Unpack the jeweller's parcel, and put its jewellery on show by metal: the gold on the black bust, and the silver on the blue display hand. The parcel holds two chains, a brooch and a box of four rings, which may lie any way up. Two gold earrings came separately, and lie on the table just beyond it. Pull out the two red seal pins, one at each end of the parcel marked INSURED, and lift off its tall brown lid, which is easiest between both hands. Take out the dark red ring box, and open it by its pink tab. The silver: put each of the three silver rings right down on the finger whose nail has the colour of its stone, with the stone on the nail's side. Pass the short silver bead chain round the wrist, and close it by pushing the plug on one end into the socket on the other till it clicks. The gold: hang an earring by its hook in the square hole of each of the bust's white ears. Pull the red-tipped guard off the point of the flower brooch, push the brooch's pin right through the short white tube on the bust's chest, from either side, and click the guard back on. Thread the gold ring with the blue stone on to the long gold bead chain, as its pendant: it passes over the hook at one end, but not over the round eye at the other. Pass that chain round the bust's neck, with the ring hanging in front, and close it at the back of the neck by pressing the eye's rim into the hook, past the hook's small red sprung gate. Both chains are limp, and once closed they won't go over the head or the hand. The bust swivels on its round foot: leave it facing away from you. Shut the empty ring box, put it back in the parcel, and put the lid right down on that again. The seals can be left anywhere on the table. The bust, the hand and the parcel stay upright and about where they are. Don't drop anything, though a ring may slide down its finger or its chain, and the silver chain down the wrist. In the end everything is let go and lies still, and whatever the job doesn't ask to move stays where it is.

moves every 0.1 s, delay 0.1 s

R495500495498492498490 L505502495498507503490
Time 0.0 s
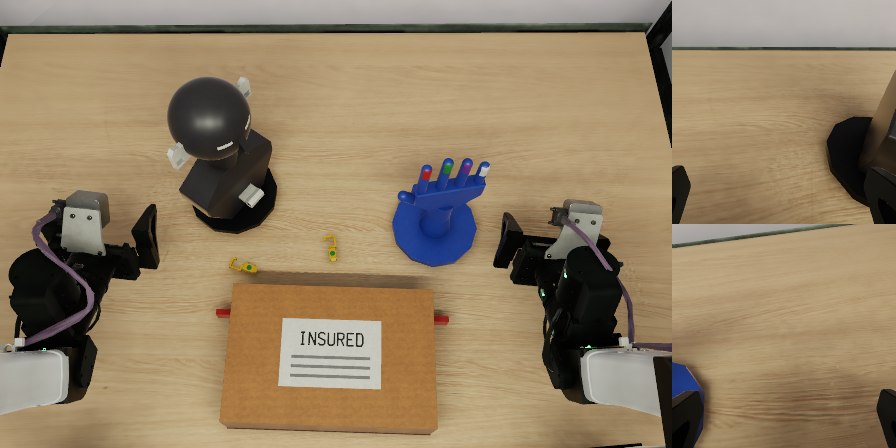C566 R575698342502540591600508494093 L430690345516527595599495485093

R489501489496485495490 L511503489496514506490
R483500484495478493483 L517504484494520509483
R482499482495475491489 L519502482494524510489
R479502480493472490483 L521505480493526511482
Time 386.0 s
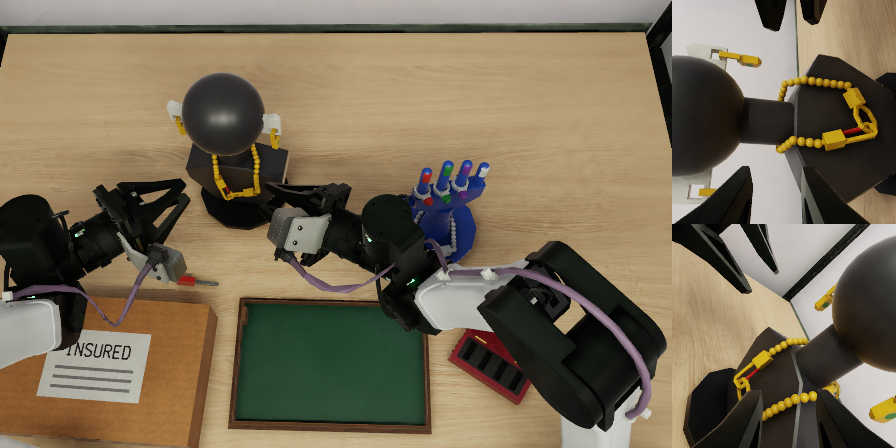C566 R479680343414511550529429565029 L453681344577516562499597476028

R505521496496499496500 L503510493496501500500
R505520497496499496500 L502509494497500500500
R504516499497499497500 L502505496
R502512500498500498500 L502502498
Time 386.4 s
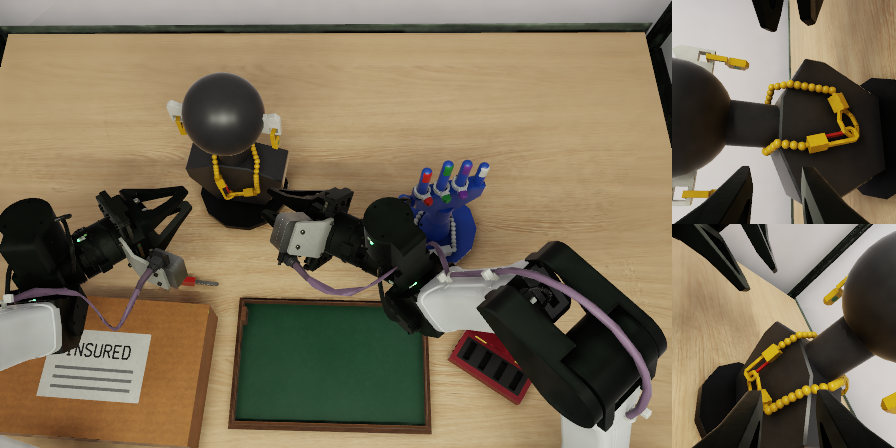C566 R480683342414513549527430566029 L454684342577518561499596473028

R501511500498500498500
R500510499
R500508499
R499504500
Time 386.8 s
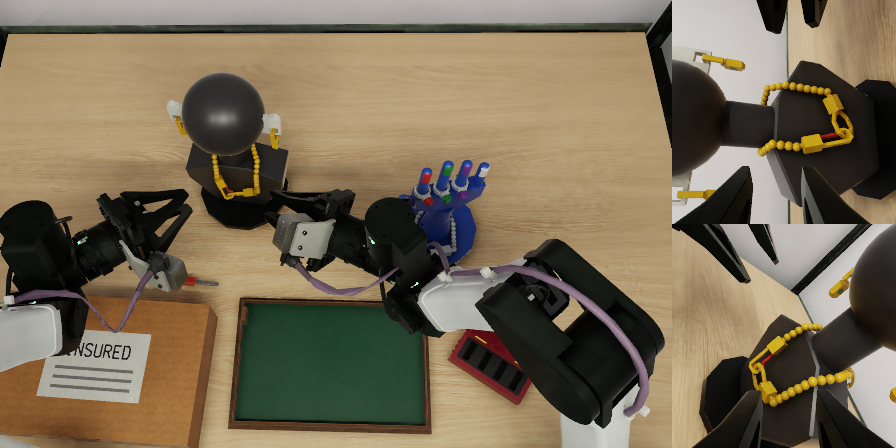C566 R481685342414515549526431567029 L454684342577518561499596473028

hold
hold
hold
hold
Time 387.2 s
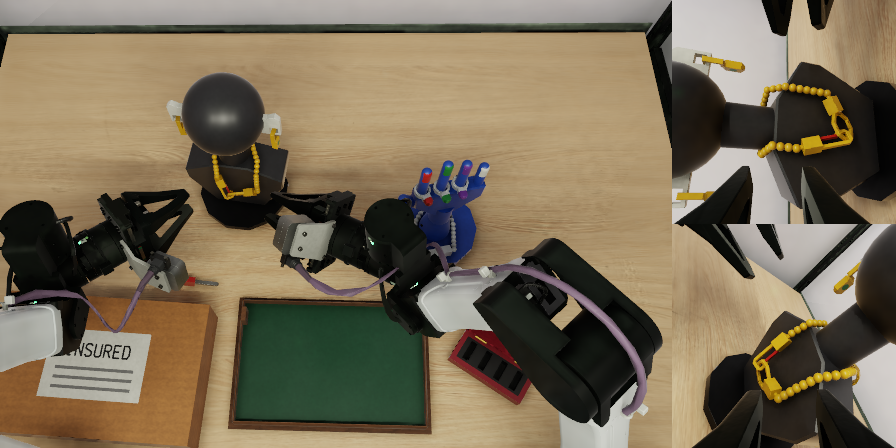C566 R481686342414516548526431568029 L454684342577518561499596473028

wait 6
R500498501
hold
R502496503498506505494 L492501495494495498500
R505493506495511509494 L484503490488490496500
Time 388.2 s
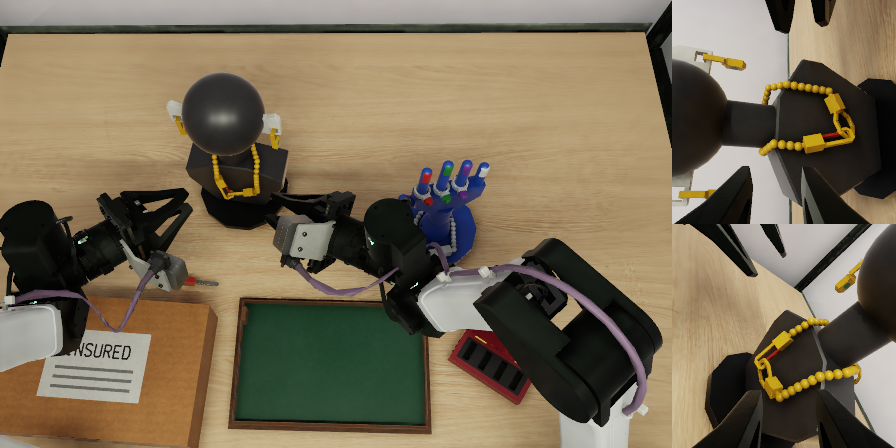C566 R481686342414516549526431568028 L454684342577518562499596473028

R508492509492517513489 L477504485482486494494
R511490510491520517493 L472506485478483493494
R512492509490522518489 L469511485475481492492
R514494510489523519493 L469516484472480492500
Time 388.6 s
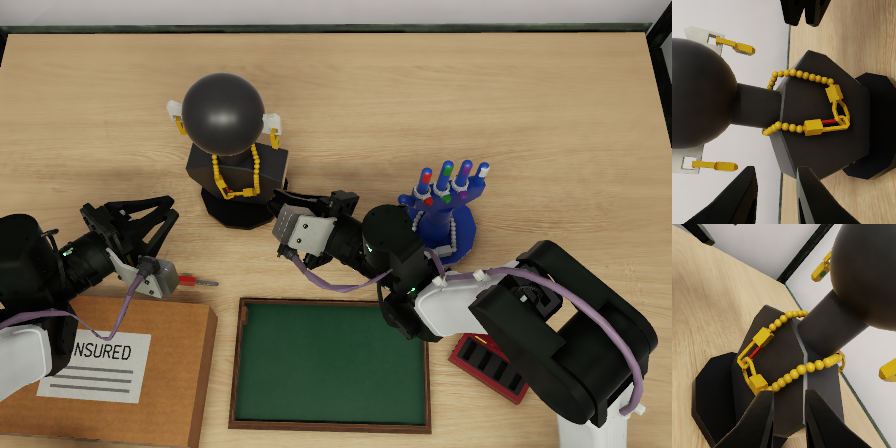C566 R482685345421511560542438567015 L448680338569521569507593464021

R516494511489524520492 L470520482470480491494
R517494511490524520500 L470521481469480491500
R518497511490524521500 L470523479469480490494
R518500511490524521500 L470524478468481490500
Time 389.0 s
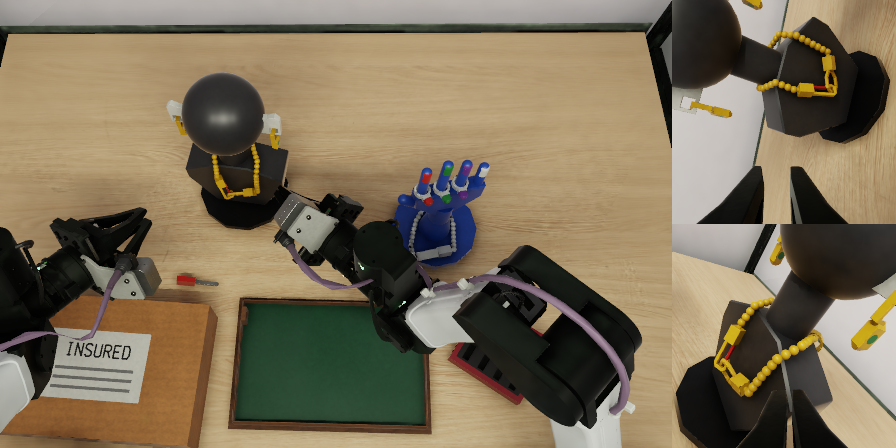C566 R484684348433508574562451562004 L440681333557532575520584449015

R519503511490525521496 L471523478469481489495
R518503511490525521495 L471520479470481489500
R518502512491525521500 L472514480472481490500
R517501513492525522500 L472509481473481490500
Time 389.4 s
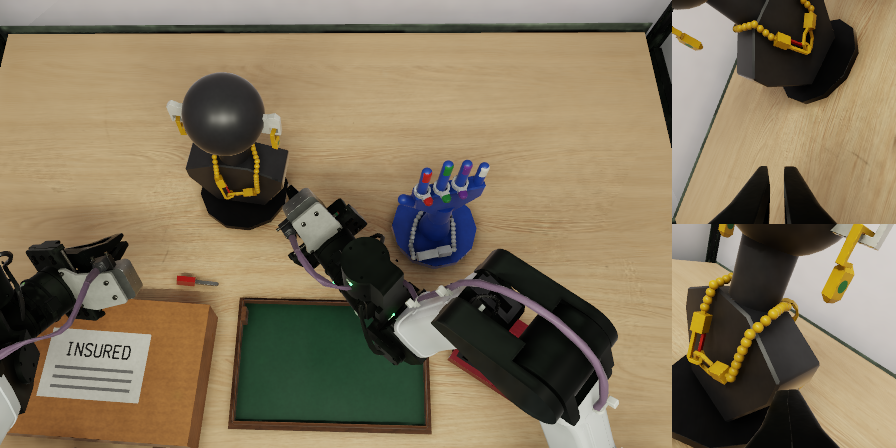C566 R488689350449509585579466551000 L432686327547546575537567436010

R516503513493525523500 L472508480474481491500
R517507512492525522500 L473508479473481490500
R516510514492525522500 L473509478473481490490
R515512516492524521500 L474508477474481490490
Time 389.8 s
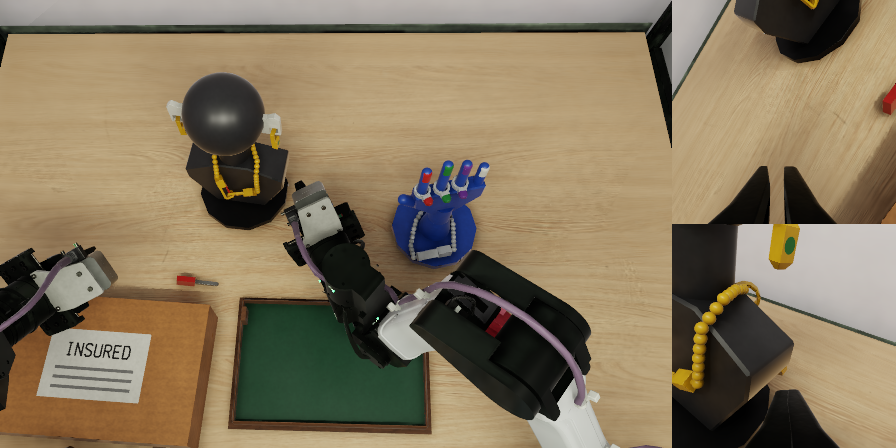C566 R490691353464508593591481537000 L425686323538557573551553432007

R510510522494519517500 L474508476474481490500
R506510526495514512500 L475509475474481490500
R502508529497509507500 L475509475474481490500
R500505531498506504500 L476508475474481490500
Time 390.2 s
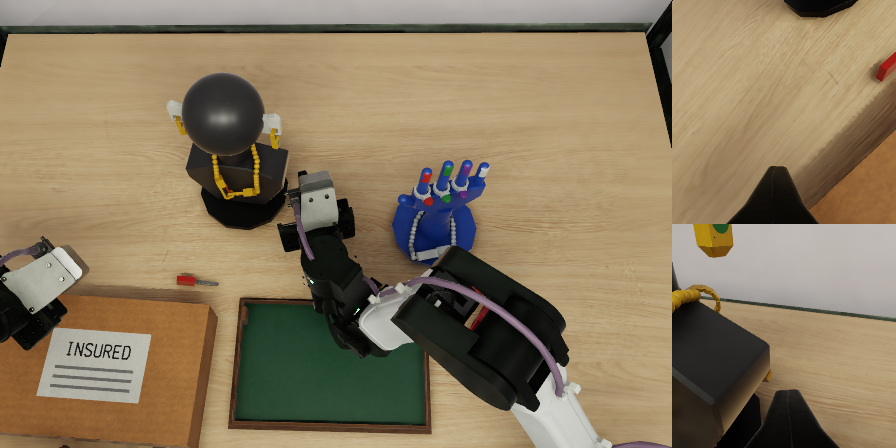C566 R489694360478509597597497523000 L415688318528571565568533435000

R505504524498505502500 L476507475474481490500
R507504515498504501500 L477506475475481489500
R505504505498502501500 L477506474475480490500
R502503502 L478505473475480490500
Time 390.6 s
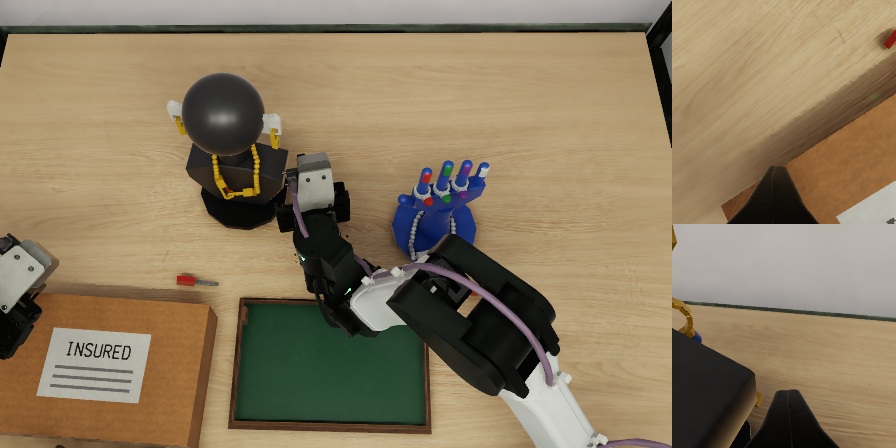C566 R490695366481509598598497519000 L407689313522582553581515443000

R502501502 L478505473475480490500
R502501502 L477504473475480490500
R502501502 L478504473476480490500
R502500502 L479503473476481490500
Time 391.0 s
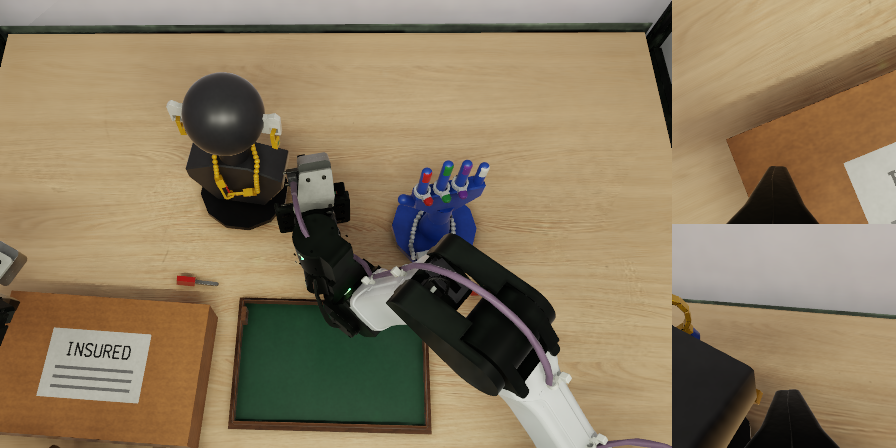C566 R490695366481510598598498519000 L399690308519590539591499458000

R502500502 L481502474477482490500
R502500501 L484501475479483490500
R502500501 L487501477481485491500
L494500481486490493500
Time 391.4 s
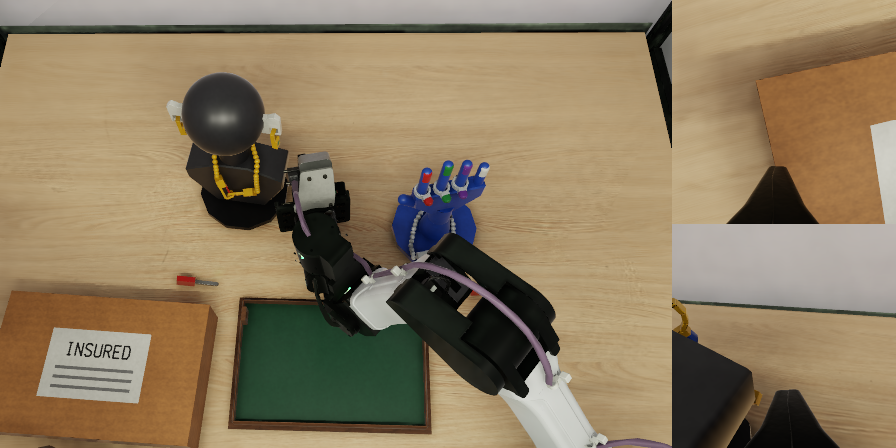C566 R490695366481510598598499519000 L393691304519594527595489472000

L496499484488492494500
L497498486490492494500
L496498486490492494500
L495498487490492494500
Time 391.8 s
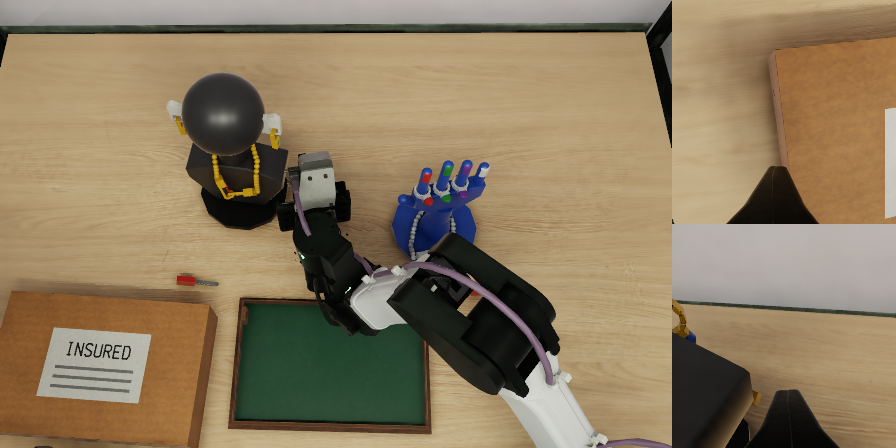C566 R491695366481510598598499519000 L390691301519596521597485480000

L495498487490492494500
L495498487490492493500
L497497488492494494500
L500497490493495495500
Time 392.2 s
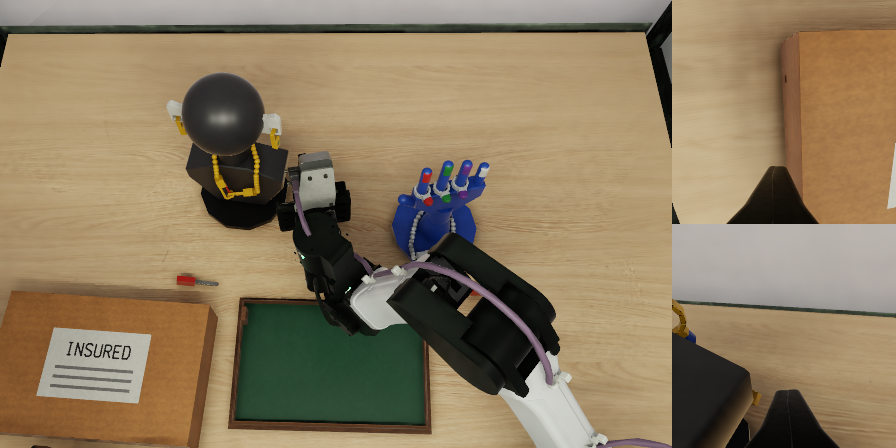C566 R491695366481510598598499519000 L388692300520597516598482487000

L504497491495497495500
L504497493496498495500
L504496494496498496500
L504496494497498496500
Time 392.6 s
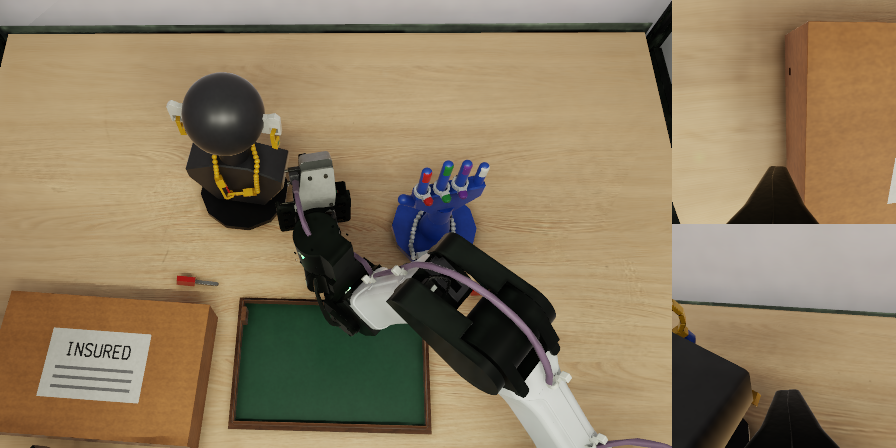C566 R491695366482510598598499519000 L387692299521597514598481489000

L503497494497498496500
L503499495498499497500
L502500497498499497500
L502500499
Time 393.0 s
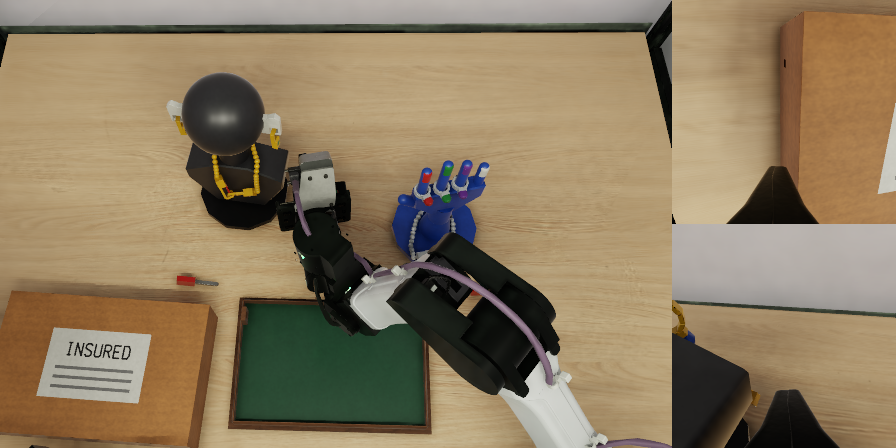C566 R491695366482510598598499518000 L388691297523597512597478492000

hold
hold
hold
R495500500
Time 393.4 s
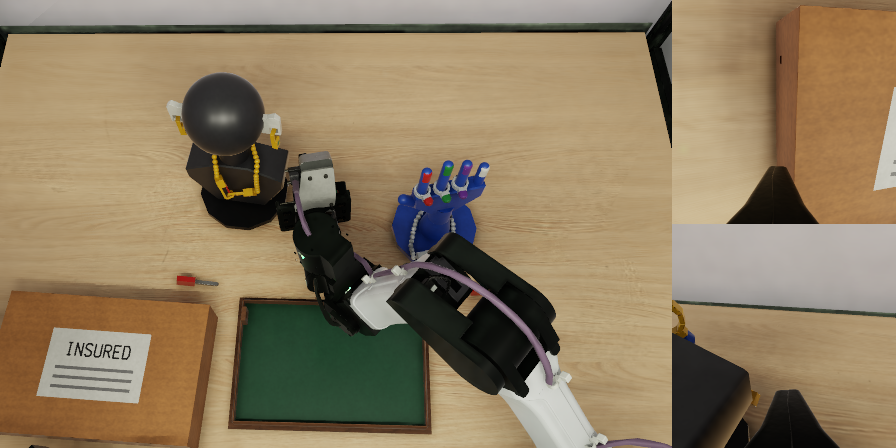C566 R491695366482510598598499518000 L388691297524596511597477492000

R491499500
R488499500
R485498499
R486499498
R485500495
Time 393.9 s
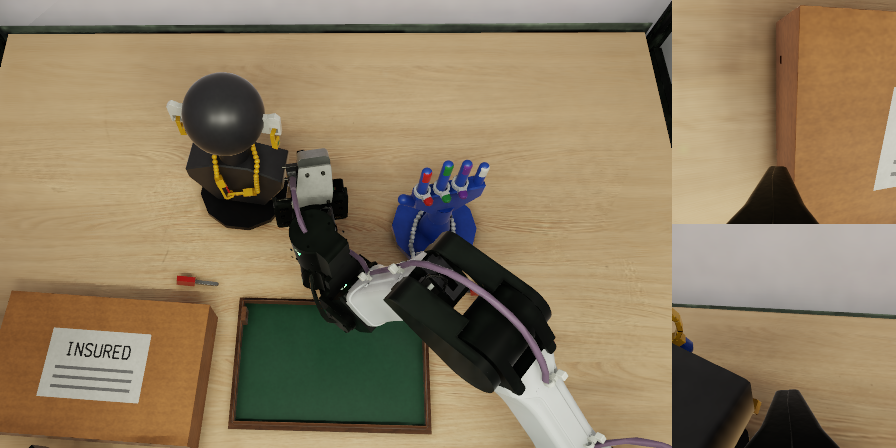C566 R490695368483509598599500517000 L388691297524596511597477492000

R485501494
R486501494
R486501495
R487501495
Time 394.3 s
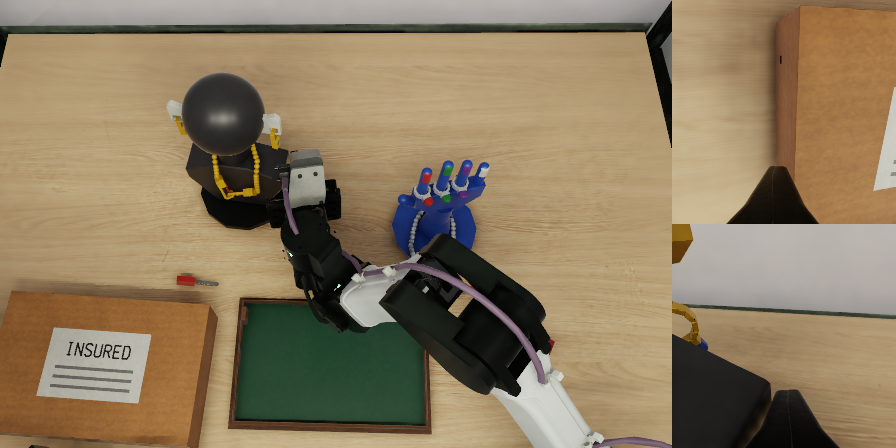C566 R487695367483509598599499517000 L388691297524596511597477492000

R486500495
R486500494
R485500495
R484500494
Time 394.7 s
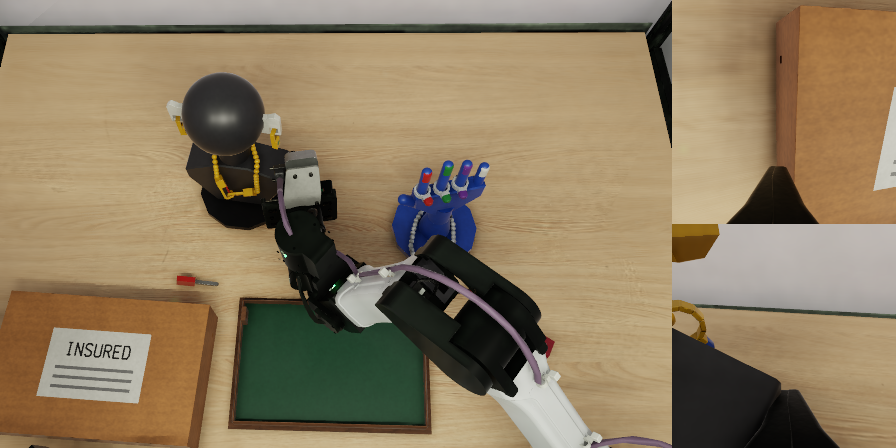C566 R486695367485509598599499515000 L388691297524596511597477492000

R484500494499497501500
R484499493499496500500
R485500493499495500500
R485500493499495501500
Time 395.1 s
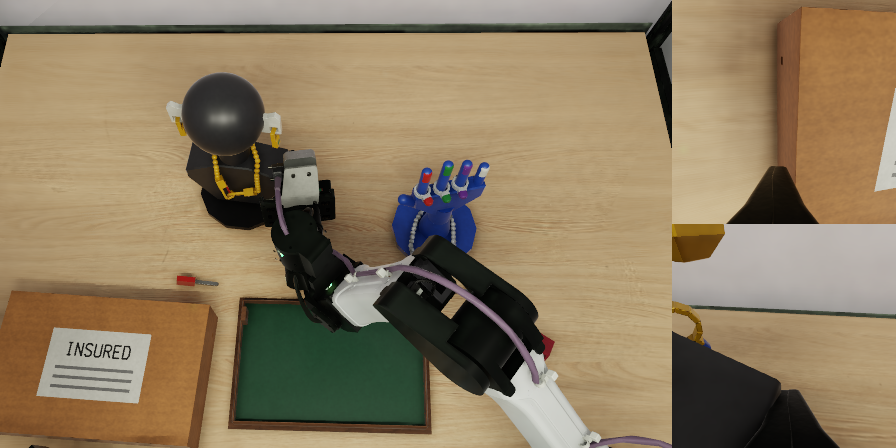C566 R486695367486509599599499514000 L388691297524596511597477492000

R485500493499495501500
R485500493499495501500
R486500493499495500500
R486499494499495500500
R486499494499495500500
R487499494500495500500
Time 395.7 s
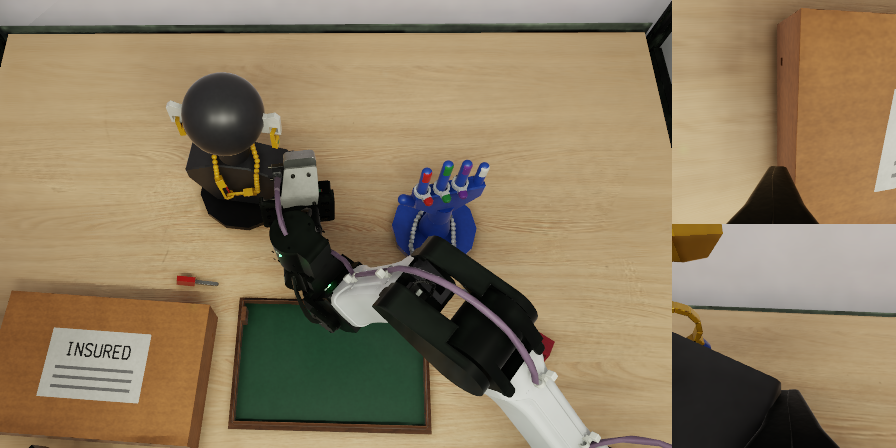C566 R486695367487510599599499513000 L388691297524596511597477492000

R488499495500495500500
R489499495500495500500
R490499496500496500500
R492499497500496500500
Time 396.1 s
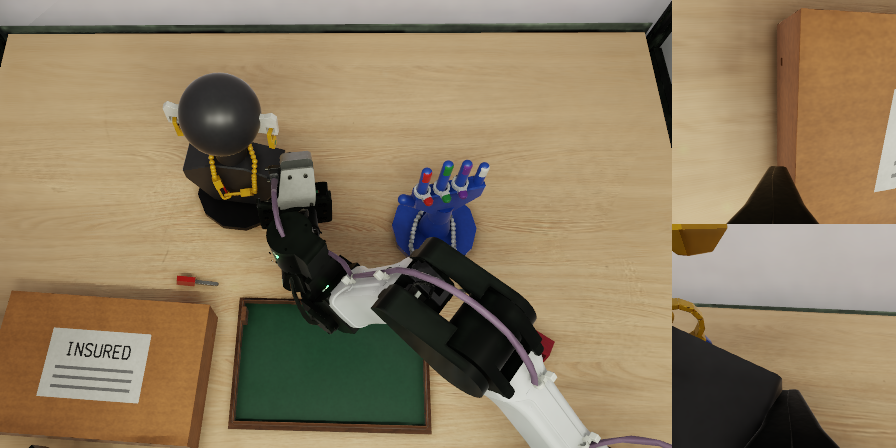C566 R485695367486510599599499514000 L388691297524596511597477492000

R494498498500497500500
R496498499
R498498500
R498498500
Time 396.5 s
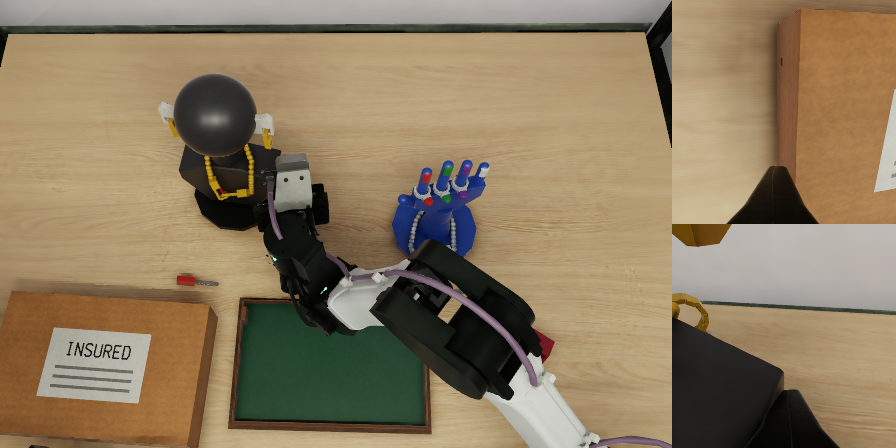C566 R484696366484511598599499516000 L388691297524596511597477492000

R498497500
R507498500
R515498500
R524497495
R531495490
R535484481502504502500
